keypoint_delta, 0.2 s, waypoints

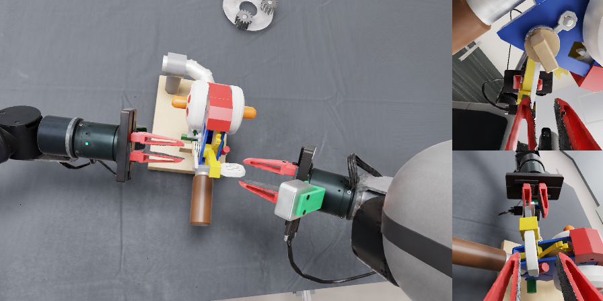R 151 464 136, -86 40 32, 4 -56 83, 26. L 40 502 174, 99 -13 -8, 1 -50 86, 17. Camera 700, 22 92 33, 97 -24 0

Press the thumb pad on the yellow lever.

R506498499501504498502500506 L494499501501498503500502495
